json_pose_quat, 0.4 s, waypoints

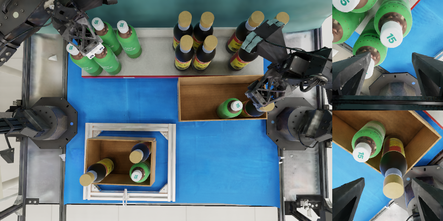R 103 -238 316, 3 6 -100, 64 -77 -3, 53. L 227 229 302, 1 0 -100, -76 -65 0, 46. Camera 3 2 870, 6 2 -100, 0 -100 -2
{"right": {"position": [0.103, -0.238, 0.316], "rotation": [0.023, -0.941, -0.337, -0.024], "gripper": 0.053}, "left": {"position": [0.227, 0.229, 0.302], "rotation": [0.001, -0.908, 0.418, -0.004], "gripper": 0.046}}

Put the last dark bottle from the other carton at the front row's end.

{"right": {"position": [0.055, -0.286, 0.283], "rotation": [0.001, -0.974, -0.227, 0.001], "gripper": 0.054}, "left": {"rotation": [0.001, -0.908, 0.419, -0.003], "gripper": 0.047}}
